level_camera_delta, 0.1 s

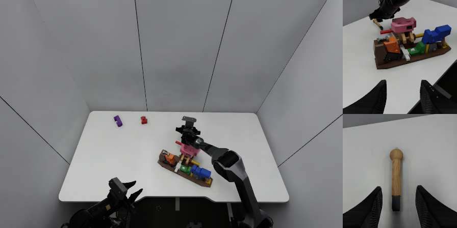R 127 907 632, 12 68 73, 98 1 -17, 34. L -124 751 225, 61 47 63, 71 1 -70, 34. Camera 970, 2 77 63, 100 -2 0

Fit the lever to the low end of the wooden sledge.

R495498504503501500501 L499504499501498496501
